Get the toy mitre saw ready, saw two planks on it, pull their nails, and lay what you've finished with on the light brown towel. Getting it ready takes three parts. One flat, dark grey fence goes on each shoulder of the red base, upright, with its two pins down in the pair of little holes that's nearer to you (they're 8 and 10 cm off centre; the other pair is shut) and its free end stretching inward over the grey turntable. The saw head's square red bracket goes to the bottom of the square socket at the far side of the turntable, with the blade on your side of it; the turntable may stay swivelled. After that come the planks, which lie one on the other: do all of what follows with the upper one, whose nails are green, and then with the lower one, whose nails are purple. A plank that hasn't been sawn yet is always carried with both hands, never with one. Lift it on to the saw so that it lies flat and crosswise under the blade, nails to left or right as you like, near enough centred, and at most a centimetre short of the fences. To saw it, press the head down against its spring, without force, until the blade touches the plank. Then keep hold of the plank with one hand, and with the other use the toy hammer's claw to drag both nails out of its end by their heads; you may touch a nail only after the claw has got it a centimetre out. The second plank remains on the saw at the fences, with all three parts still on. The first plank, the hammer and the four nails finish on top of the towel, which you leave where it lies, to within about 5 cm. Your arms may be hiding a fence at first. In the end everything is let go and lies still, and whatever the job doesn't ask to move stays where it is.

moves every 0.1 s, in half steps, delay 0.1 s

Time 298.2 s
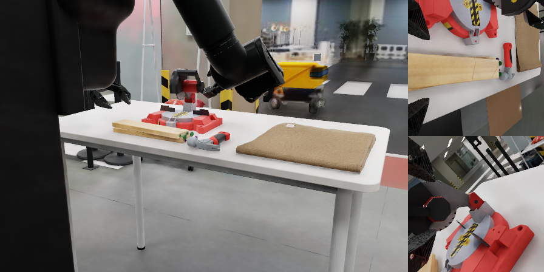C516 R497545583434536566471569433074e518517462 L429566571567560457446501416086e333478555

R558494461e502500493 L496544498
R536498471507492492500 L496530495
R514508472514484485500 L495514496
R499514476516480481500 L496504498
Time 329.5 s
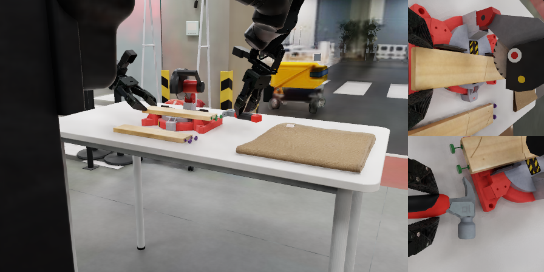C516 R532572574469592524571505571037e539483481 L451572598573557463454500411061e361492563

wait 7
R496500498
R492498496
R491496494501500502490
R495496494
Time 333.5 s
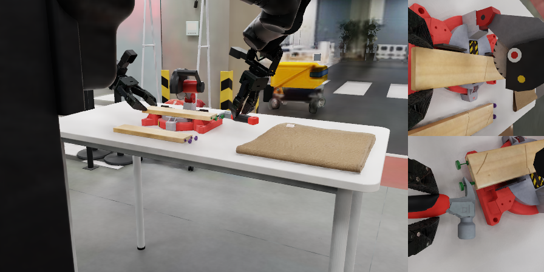C516 R528572567468592524570506571037e543484473 L451572598573557462454500411061e361492563

R525502486
R525502486
R522504486
R517504490
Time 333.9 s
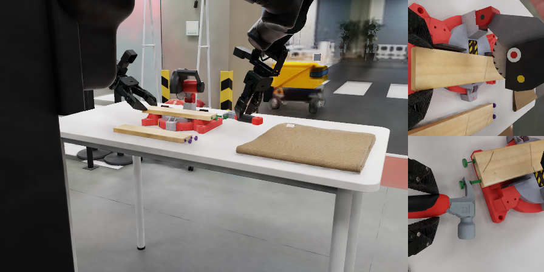C516 R532572565469592524570505571037e544483472 L451572598573557462454500411061e361492563

R511502492
R511502492
R514502489
R514502489
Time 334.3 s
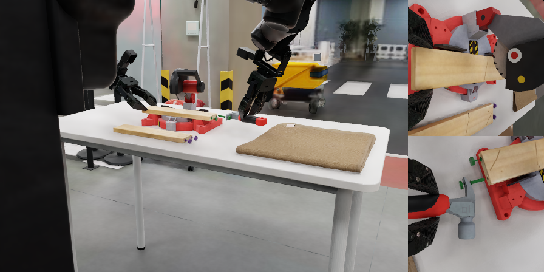C516 R535572564469592524571505571037e544483471 L451572598573557462454500411061e361492563

R510502493
R504502495
hold
hold
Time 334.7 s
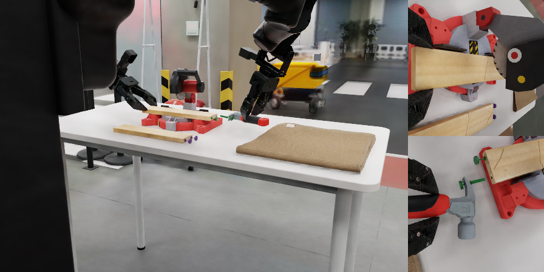C516 R536572563469592524571506571037e545482469 L451572598573557463454500411061e361492563

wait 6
R529490496505500496490
R557482490510500490490
R554484489508502491490
R550490497512500489490
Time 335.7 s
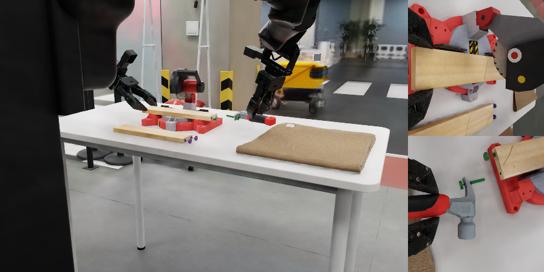C516 R543571561472592527571501571037e547481466 L451572598573557463454500411061e361492563

R561496502517500482490
R574498495518502481490
R571498495518500481490
R574498495518500481490
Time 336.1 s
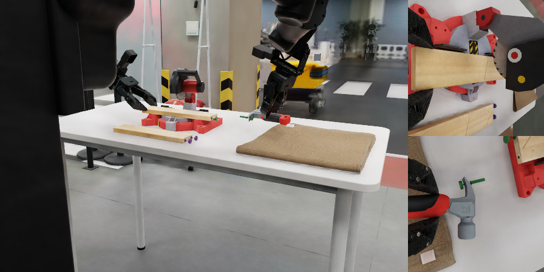C516 R555570561483591537570484570037e549480459 L451572598573557463454500411061e361492563

R571498495517500482490
R574498495517502482490
R576496495518502481490
R575498494518502481490
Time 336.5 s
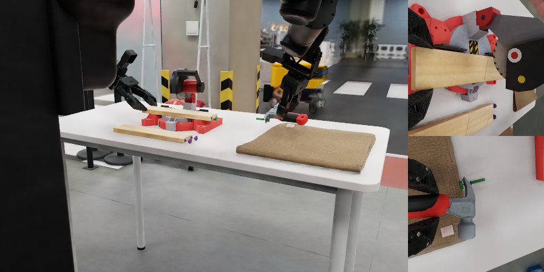C516 R569569560494587549566466567037e550480452 L451572598573557463454500411061e361492563

R574498492518502481490e498512474
R575498494518502481490e496514478
R572498493517502482490
R545500494510502490490
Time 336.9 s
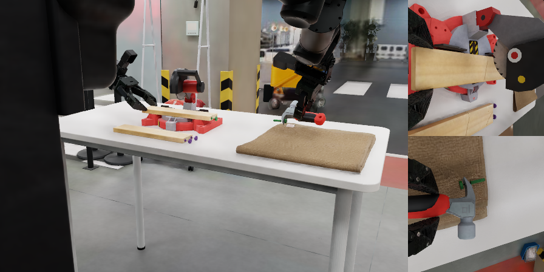C516 R584569560506580560560449562037e550481448 L451572598573557463454500411061e361492563

R538498494512502489490
R540496500515500486490
R545500494514502485490
R536498495510502487490
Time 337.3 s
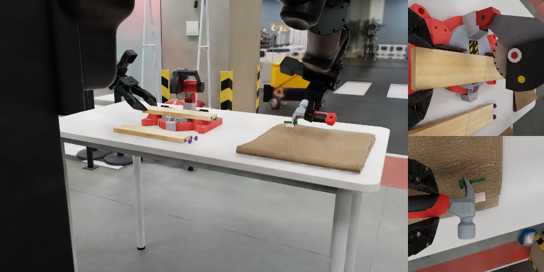C516 R592569559513573567555439556037e549482446 L451572598573557463454500411061e361492563

R515496494517500482490
R507494492525500476490
R490500487524500475490
R485502486524500475490
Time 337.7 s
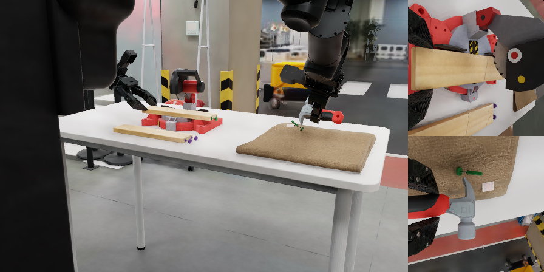C516 R596567558524560576545423546037e549483442 L451572598573557463454500411061e361492563

R483500488525500474490
R486502485525500474490
R488502487525500474490
R487502490525500474490
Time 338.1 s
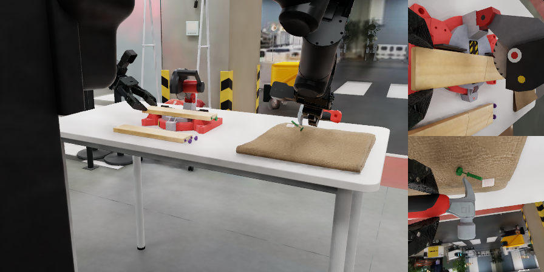C516 R594565556533538586528409530037e547486437 L451572598573557463454500411061e361492563

R490506493514500485490
R496508495
R503498500
R504496502
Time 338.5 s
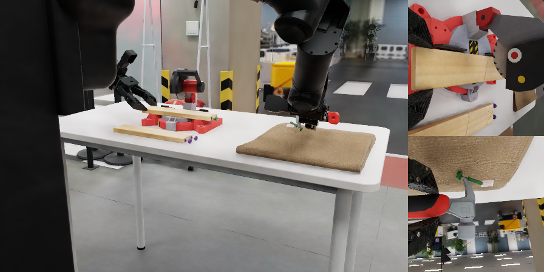C516 R592566555536528589520405522037e546489437 L451572598573557463454500411061e361492563

R504496502
R504498502
R501498502
R500496503
R500496503
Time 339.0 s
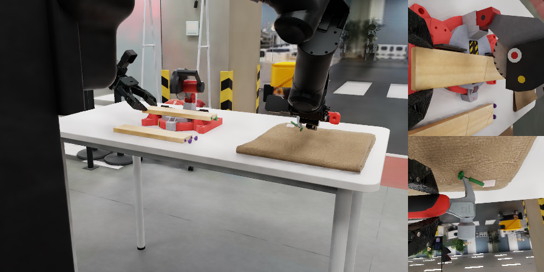C516 R592566555536528589520404522037e546489437 L451572598573557463454500411061e361492563

R501496502
R501496502
R502496503
R502498503
hold
R500496503
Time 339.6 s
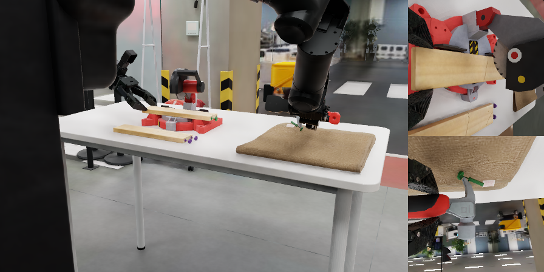C516 R592566555536528589520404522037e546489437 L451572598573557463454500411061e361492563

R500496503
R500496503
R501496502
R501496502
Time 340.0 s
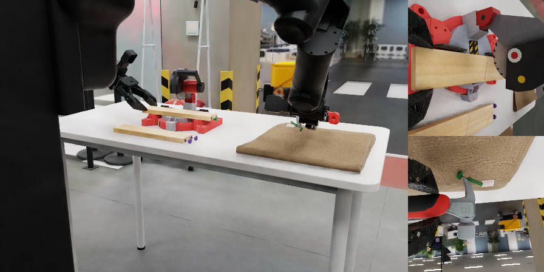C516 R592566555536528589520404522037e546489437 L451572598573557463454500411061e361492563

R504496502
R504496502
R503498500
R501470502
R501444502500500503490
R490444507493500510490
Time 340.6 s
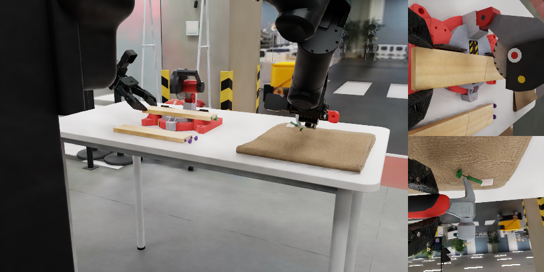C516 R592564554536529589520405523037e546487436 L451572598573557463454500411061e361492563

R478460511486500515490
R459478515483500520490
R456486515480500523490
R449488518476500525490
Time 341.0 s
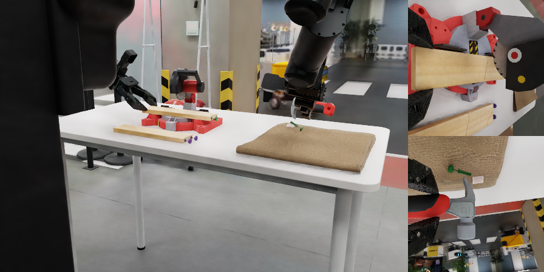C516 R586560555532544584532412534037e549480432 L451572598573557463454500411061e361492563

R447486519476500525490
R440484523479500526490
R434486522479500526490
R428488527479500526490
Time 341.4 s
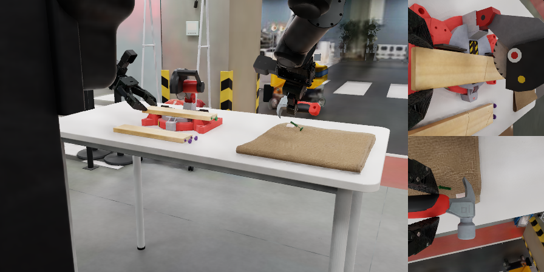C516 R575560557521565573548428550037e550477434 L451572598573557463454500411061e361492563

R424488529481500524490
R450488523488500514490
R451488521488498514490e496518528
R440496517481500522490e494522539
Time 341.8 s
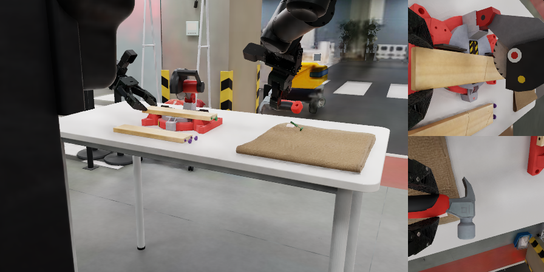C516 R562559560511577563558443559037e550478440 L451572598573557463454500411061e361492563

R448492521488500517490
R448494521488500517490
R439500518480502523490
R454496519486500515490
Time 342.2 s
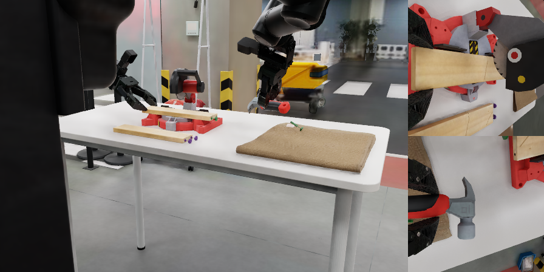C516 R551560562500585552565460565037e550481447 L451572598573557463454500411061e361492563

R462502519486500515490
R454520512478502521490
R443528520478500527490
R453532517476500525490
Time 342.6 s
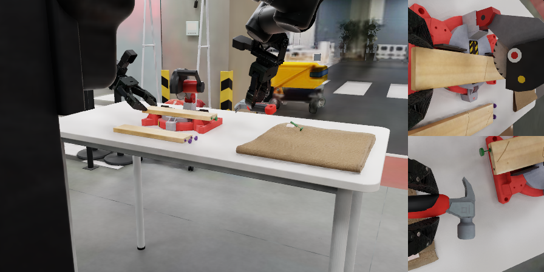C516 R540563564487591540569479569037e548483457 L451572598573557463454500411061e361492563

R477522510485502514490
R478518511488502511490
R476520508488502514490
R473520508488500514490
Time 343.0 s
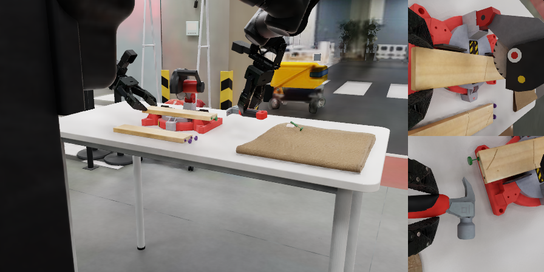C516 R534568566476592529571496570037e545485466 L451572598573557463454500411061e361492563

R482514506492500509490
R485510504
R484508502
R484508499500500503490
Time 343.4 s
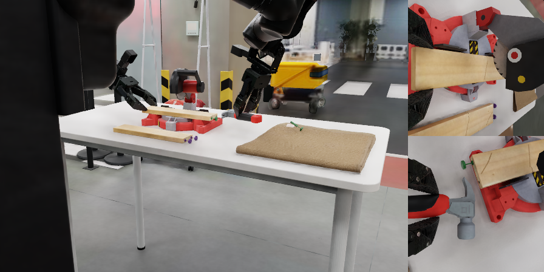C516 R530571566471592525571503570037e543487471 L451572598573557463454500411061e361492563

R483506500
R484506499
R484506502
R488504501
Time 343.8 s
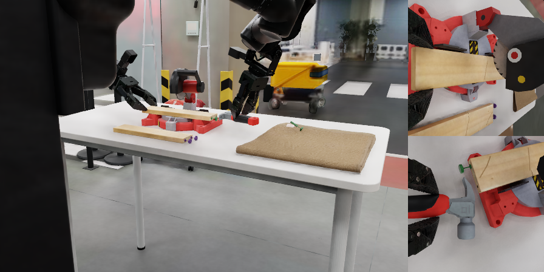C516 R528572565470592524571504571037e542487470 L451572598573557463454500411061e361492563

R494500502
R498498504
R500498503
hold
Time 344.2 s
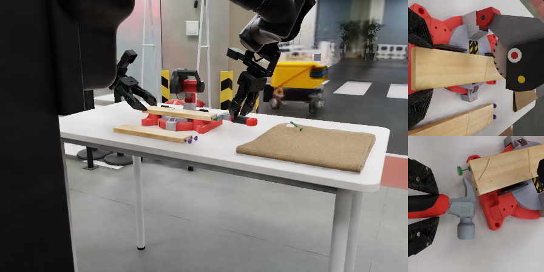C516 R527573565470592524571504571037e542488470 L451572598573557463454500411061e361492563

R500498503
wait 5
R496498501498500501490
R493496498
R490494497498498504490
R492494496
R495496494
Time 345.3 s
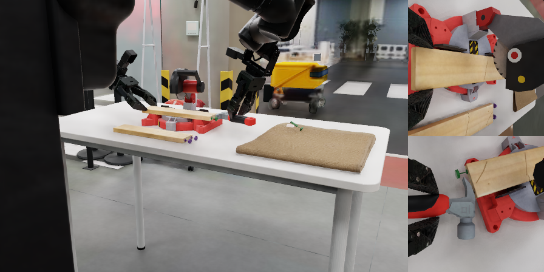C516 R525572565468592523570506571037e542488471 L451572598573557463454500411061e361492563

R494498489
R496500488
R496500488
R498500491
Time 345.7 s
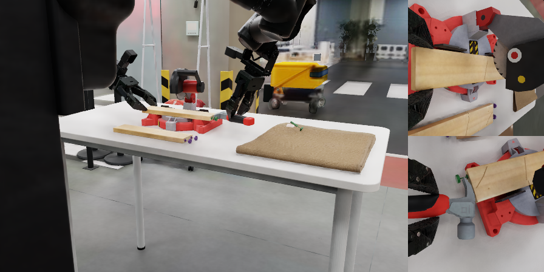C516 R524572563468592523570506571037e542488469 L451572598573557462454500411061e361492563

R498504494
R499506496
R499506496
R498504497
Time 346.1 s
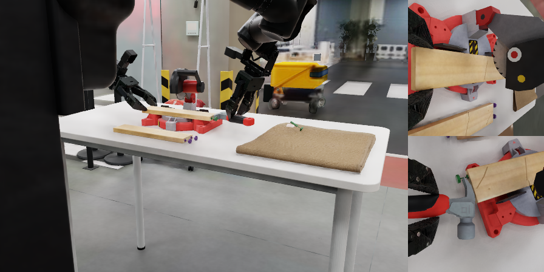C516 R524572563468592524570506571037e543488468 L451572597573557462454500411061e361492563

R498504497
R499502496
R498500494
R499500496
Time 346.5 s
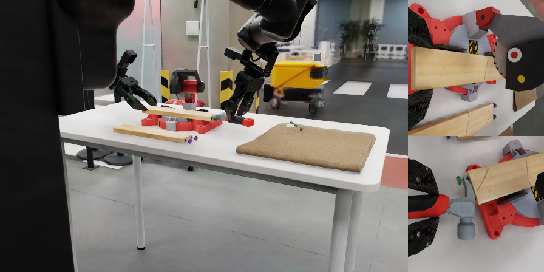C516 R523572562468592523570507571037e543488468 L451572598573557462454500411061e361492563

hold
hold
hold
R501500494
R498500491
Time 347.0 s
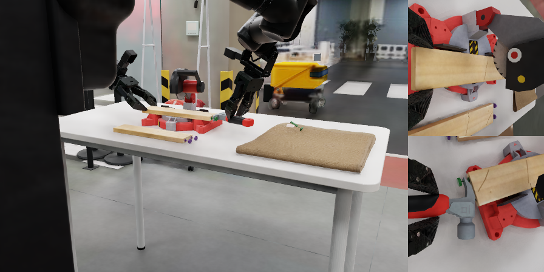C516 R523572561468592523570507571037e543488468 L451572598573557462454500411061e361492563

R496500488
R494500489
R504500489
R512502489
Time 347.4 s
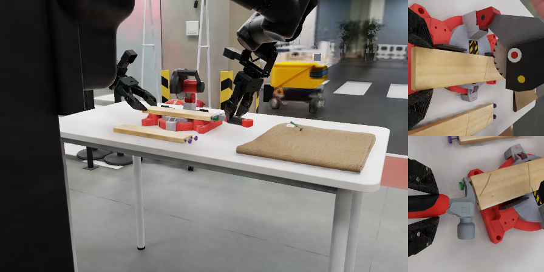C516 R522572560468592523570507571037e544488466 L451572598573557462454500411061e361492563

R517502490
R516502488
R520502487
R522502486
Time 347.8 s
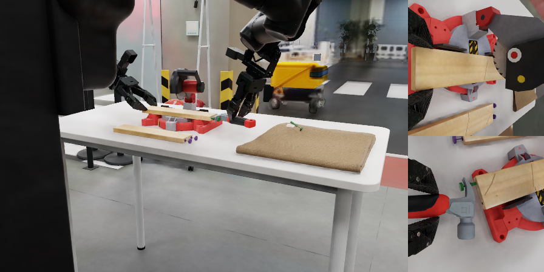C516 R525572558468592524570506571037e544487464 L451572598573557462454500411061e361492563

R525504486
R523504488
R512502493
R508500494
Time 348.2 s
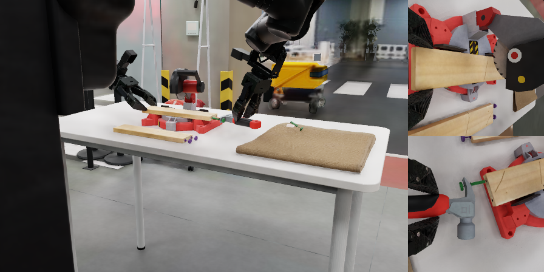C516 R529573556468592523570506571037e545487462 L451572598573557463454500411061e361492563

R511500492
R514500492
R514502492
R508500494
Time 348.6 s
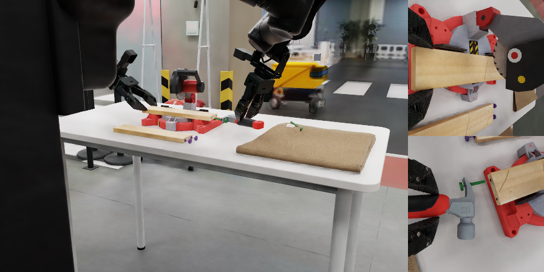C516 R531572555468592523570507571037e546486461 L451572598573557463454500411061e361492563

R503500498
hold
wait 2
R526490495505500494490
R554478489512500489490
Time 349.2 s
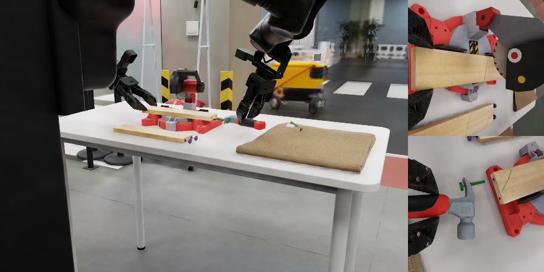C516 R532572554469592524570506571037e546486460 L451572598573557463454500411061e361492563

R546484488508500491490
R547494493510500487490
R558498497518498481490
R561498492517500482490
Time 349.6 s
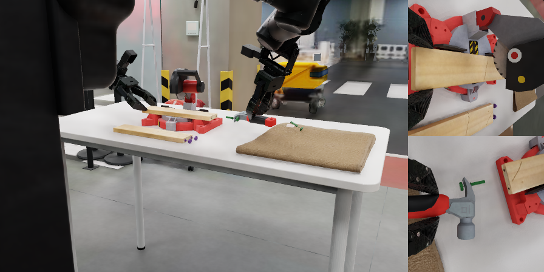C516 R542570553477592532570493571037e548483453 L451572598573557463454500411061e361492563

R559500489517500482490
R562498493520500480490
R559500489515502484490
R558500491515500484490
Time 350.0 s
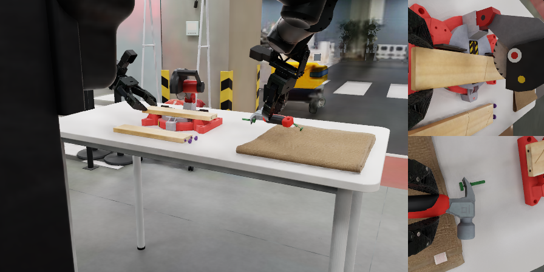C516 R555569552489589544568475569037e550481445 L451572598573557463454500411061e361492563

R565498494519500478490
R562500489514502482490
R559500489515500484490
R565498494520500480490
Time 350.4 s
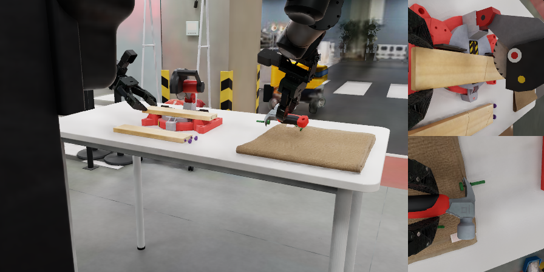C516 R567568551500584555563458565037e550479439 L451572598573557463454500411061e361492563

R563502488514502482490
R549502489514500482490
R541498492517500482490e495506476
R536504485514502485490e494508479
